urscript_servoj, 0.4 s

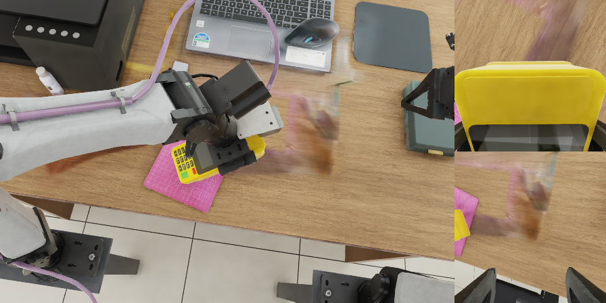R joints -6 84 90 -82 -20 -12, 290 -284 265, 26 32 -91, 17 -95 -28, 53. L joints -52 100 70 -37 2 11, 245 -10 112, 22 -33 -92, -88 -46 -5, 76. Camera -3 8 714, 35 -1 -94, 14 -99 6
servoj([-0.1116, 1.4655, 1.5722, -1.4359, -0.3517, -0.2052]) # right
rq_move(105) # right
servoj([-0.9057, 1.7403, 1.2251, -0.6482, 0.0290, 0.1857]) # left
rq_move(38) # left

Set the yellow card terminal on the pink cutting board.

servoj([-0.1135, 1.4732, 1.5533, -1.3931, -0.3071, -0.1952]) # right
rq_move(103) # right
servoj([-0.8193, 1.7545, 1.2738, -0.8249, -0.1303, -0.4996]) # left
rq_move(153) # left
